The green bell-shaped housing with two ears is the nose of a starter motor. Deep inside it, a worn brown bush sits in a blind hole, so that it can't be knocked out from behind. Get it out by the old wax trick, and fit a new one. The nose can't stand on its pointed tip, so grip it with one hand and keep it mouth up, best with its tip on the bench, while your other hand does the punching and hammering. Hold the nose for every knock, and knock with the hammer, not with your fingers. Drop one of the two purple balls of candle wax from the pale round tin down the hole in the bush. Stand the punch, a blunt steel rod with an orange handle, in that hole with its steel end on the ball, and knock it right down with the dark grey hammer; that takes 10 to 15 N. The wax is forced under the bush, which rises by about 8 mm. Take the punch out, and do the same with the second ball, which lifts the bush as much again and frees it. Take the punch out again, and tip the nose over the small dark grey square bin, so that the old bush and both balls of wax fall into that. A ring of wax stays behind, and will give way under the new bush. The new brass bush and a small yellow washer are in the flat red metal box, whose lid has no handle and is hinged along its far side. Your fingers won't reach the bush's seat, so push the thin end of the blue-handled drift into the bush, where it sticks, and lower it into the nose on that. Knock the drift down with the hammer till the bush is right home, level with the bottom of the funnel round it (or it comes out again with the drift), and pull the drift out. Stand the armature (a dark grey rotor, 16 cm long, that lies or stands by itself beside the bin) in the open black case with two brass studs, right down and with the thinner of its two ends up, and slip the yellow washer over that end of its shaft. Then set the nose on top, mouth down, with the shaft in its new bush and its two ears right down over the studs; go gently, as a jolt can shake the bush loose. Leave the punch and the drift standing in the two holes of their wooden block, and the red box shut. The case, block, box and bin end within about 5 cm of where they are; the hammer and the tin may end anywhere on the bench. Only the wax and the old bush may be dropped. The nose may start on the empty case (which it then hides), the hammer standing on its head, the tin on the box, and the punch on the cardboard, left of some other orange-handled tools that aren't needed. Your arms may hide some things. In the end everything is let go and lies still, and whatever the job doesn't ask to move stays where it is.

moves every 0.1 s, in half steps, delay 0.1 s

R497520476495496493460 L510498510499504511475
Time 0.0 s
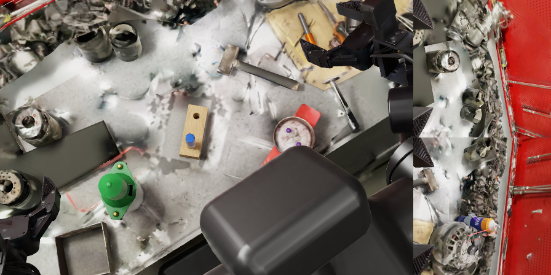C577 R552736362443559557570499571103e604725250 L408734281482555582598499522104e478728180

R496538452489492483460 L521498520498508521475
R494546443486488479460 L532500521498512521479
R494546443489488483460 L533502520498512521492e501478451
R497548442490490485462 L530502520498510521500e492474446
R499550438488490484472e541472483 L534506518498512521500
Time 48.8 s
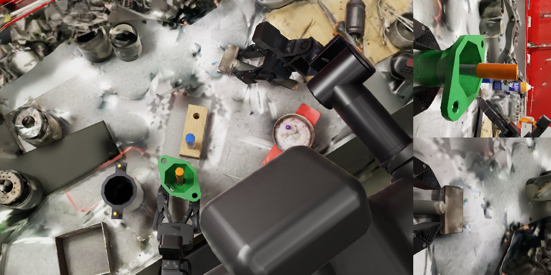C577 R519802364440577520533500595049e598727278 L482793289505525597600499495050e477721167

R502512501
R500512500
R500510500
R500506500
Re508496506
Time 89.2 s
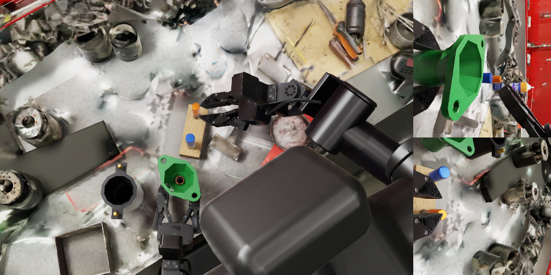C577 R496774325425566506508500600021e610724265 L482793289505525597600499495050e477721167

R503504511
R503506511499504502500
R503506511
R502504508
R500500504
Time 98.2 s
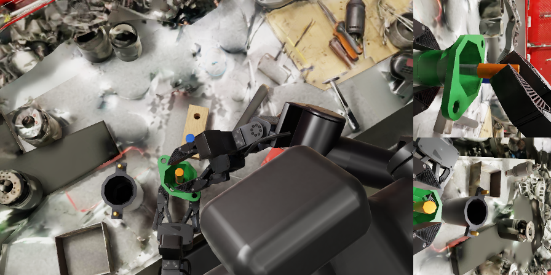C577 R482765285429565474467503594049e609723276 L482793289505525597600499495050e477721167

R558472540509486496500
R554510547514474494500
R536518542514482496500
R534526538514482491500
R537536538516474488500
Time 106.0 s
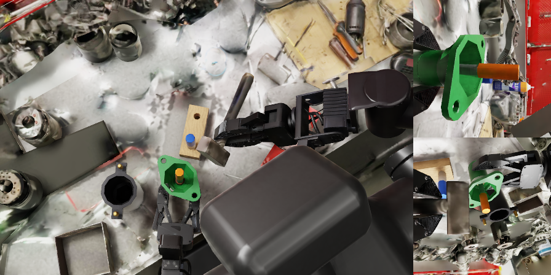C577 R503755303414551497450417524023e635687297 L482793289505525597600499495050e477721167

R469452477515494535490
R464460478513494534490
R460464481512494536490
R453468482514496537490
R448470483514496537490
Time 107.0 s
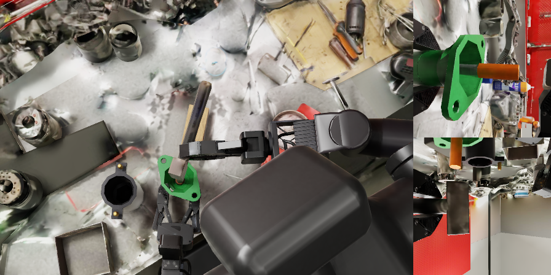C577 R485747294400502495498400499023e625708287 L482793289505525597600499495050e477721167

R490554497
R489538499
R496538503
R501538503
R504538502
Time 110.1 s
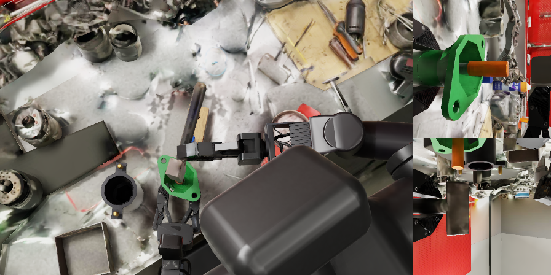C577 R483749293400501495499400499024e624708287 L482793289505525597600499495050e477721167

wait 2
R523502508494502486490
R548504516487504473490
R557508521487504468490
R554512517487504466490
R550516517486504467490
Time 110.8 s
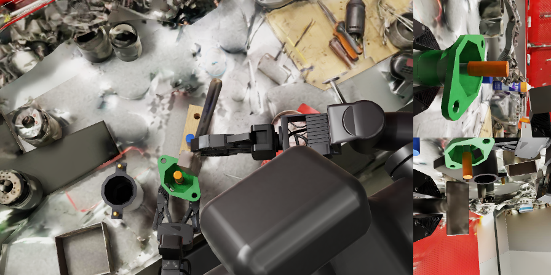C577 R493751298403523498477403511024e631699291 L482793289505525597600499495050e477721167

R544518519487504468490
R537526520487504466490
R533528520486502467490
R530530520487502468490
R526532523487504468490
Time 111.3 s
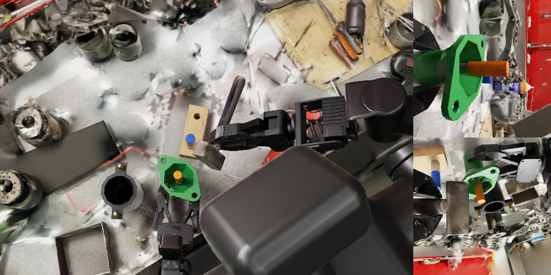C577 R503758303414551496450417525024e635689296 L482793289505525597600499495050e477721167

R522534523487504468490
R519538524487504468490
R514540525486504470490
R513546523487504468490
R511548522487504468490
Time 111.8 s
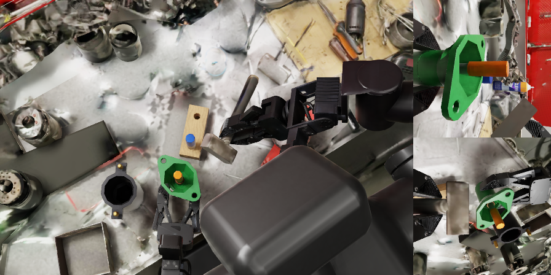C577 R508770308433574491429441538024e631693298 L482793289505525597600499495050e477721167

R509548521486506470490
R509552521486506467490
R508554518486504467490
R507554517485504469490
R509554516485504469490
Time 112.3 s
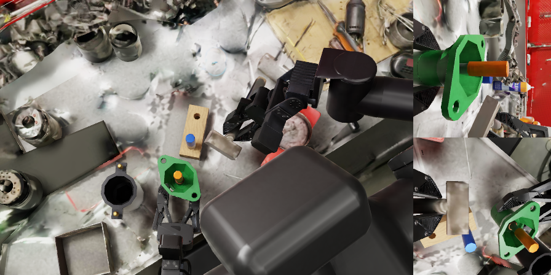C577 R511782312455588483418467547024e622703300 L482793289505525597600499495050e477721167

R511556513486504467490
R510554510486504467490e438540506
R505534507492502480490e461526502
R503530506495502488490
R512534504494502486490
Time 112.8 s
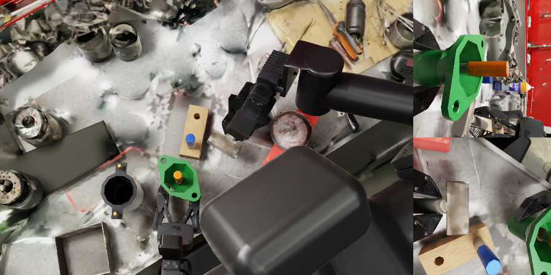C577 R513795315475593474415492552024e609712302 L482793289505525597600499495050e477721167

R512536502494502486490
R508526502497500489490
R508522502497498494490
R507520499
R505518498
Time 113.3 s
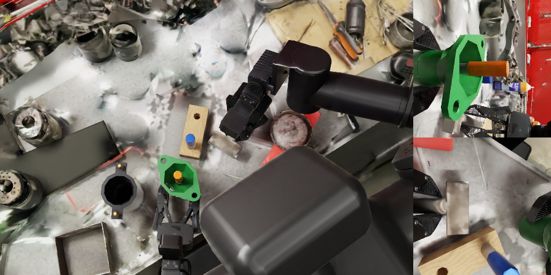C577 R514801316481594472415499553024e604714303 L482793289505525597600499495050e477721167

R506516497
R505514498
R507516499
R505514498
R509510496
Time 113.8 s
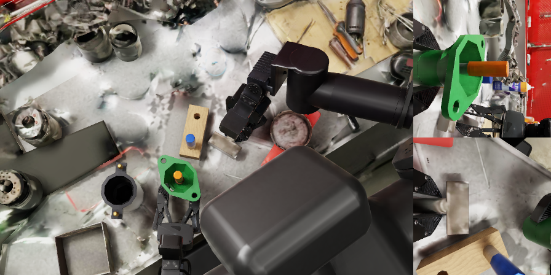C577 R514804316481594472415499553024e603715302 L482793289505525597600499495050e477721167

R509506496
R509506496
R509506496
R509506496
R506506497
R506504497
R506504497
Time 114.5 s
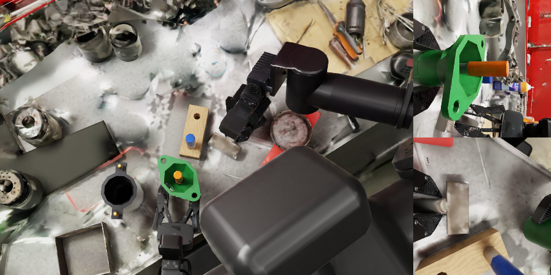C577 R514804316481594471415499553024e603715302 L482793289505525597600499495050e477721167

R505504498
R505504498
R506504497
R506504497
R505504498
R505504498
R506504497
R506504497499500497521
R505504498499500497521
R505504498499500497518
R504502500501500498508
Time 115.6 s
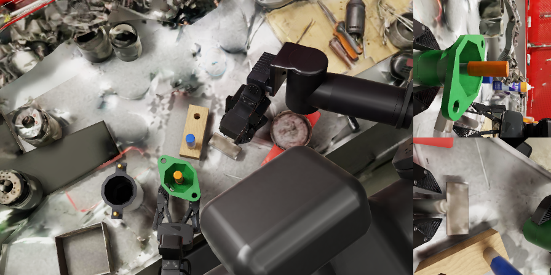C577 R514804315482594471415500553041e604714302 L482793289505525597600499495050e477721167

R504458497500502500500
R500414496
R483410484494512511500
R470424471489522521500
R472438460485526519500
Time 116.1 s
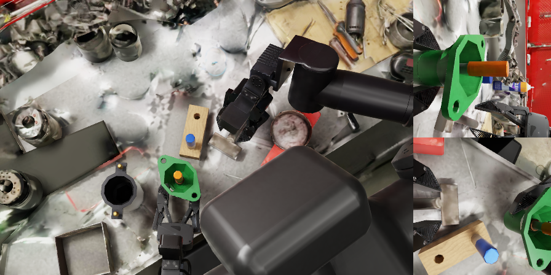C577 R510787312472591469420495560043e609713301 L482793289505525597600499495050e477721167

R472444460485528519500
R468448458485528519500
R471452457484526517500
R464454453483528518500
R464458453482528517500
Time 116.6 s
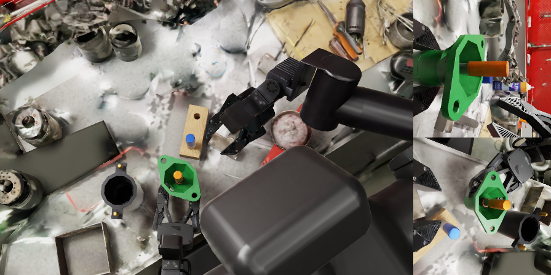C577 R500772303448579469439492579043e614715290 L482793289505525597600499495050e477721167

R464464449481528515500
R461466450482530513500e492530426
R478480465489516508500e493520449
R476486464489516508500
R465486463486524509500
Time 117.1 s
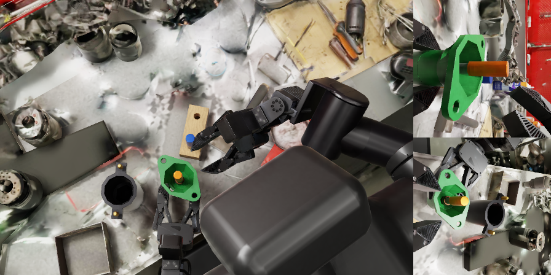C577 R492764294433569472459496591043e613720277 L482793289505525597600499495050e477721167

R473488461486516506500
R478508473492508502500
R475520482497506501500
R476524481496504500500
R484516487
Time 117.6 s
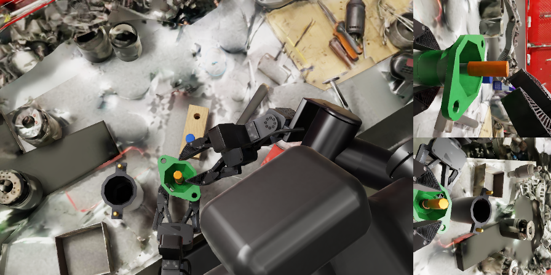C577 R485764288428565474467501594043e610723269 L482793289505525597600499495050e477721167

R488514493
R489516494
R491516495
R493514496
R493512496
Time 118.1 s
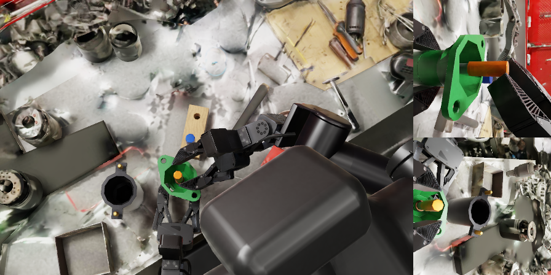C577 R482768286428564474468502595043e607725268 L482793289505525597600499495050e477721167

R493512496
R493514496
R495512497
R497508496
R498504499
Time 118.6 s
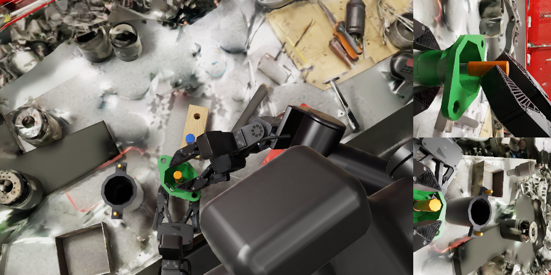C577 R480769285428564474468502595043e606725268 L482793289505525597600499495050e477721167

R501504498
R503504499
R503506499
R503506499
R503506499
R503506499
R503504499
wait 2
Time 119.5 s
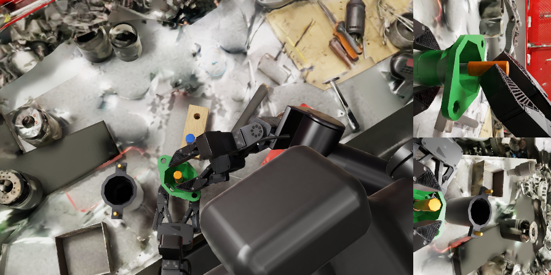C577 R480770286428564474468502595043e606725268 L482793289505525597600499495050e477721167

R501502498500500500494
R501502498500500500494
R501502498500500500488
R500502500501500498488
R500502500499500497488
R500498500500500500488
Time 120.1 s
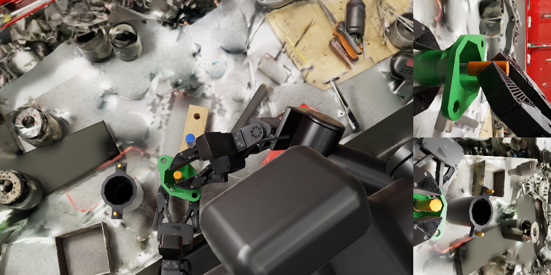C577 R480770285429565475468502595029e606725268 L482793289505525597600499495050e477721167

R498498499499500502488
R500498500500500500488
R502500501500500500489
R500500500500500500490
R500500500500500500494
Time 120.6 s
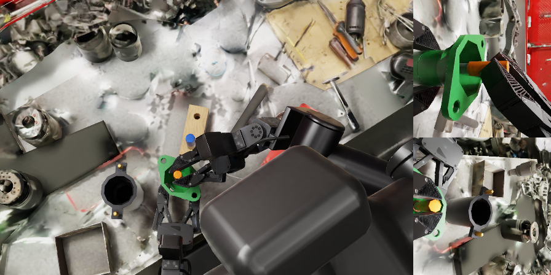C577 R480770285428565474468502595019e605725268 L482793289505525597600499495050e477721167

R500500500500500500494
R500488500500500500494
R501474498500500500504
R501466498
R500466500
